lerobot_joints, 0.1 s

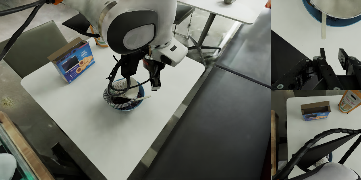R joints -17 22 -5 -111 -2 138 26, 586 -252 147, 4 -8 -100, 74 67 -3, 31. Camera 303 -394 568, 43 36 -83, 63 -77 -1
{"j1.pos": -17.3, "j2.pos": 21.8, "j3.pos": -5.4, "j4.pos": -111.1, "j5.pos": -2.0, "j6.pos": 137.7, "j7.pos": 26.4, "grip.pos": 35}

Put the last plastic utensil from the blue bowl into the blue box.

{"j1.pos": -19.2, "j2.pos": 23.2, "j3.pos": -4.4, "j4.pos": -110.0, "j5.pos": 1.1, "j6.pos": 134.9, "j7.pos": 23.6, "grip.pos": 34}
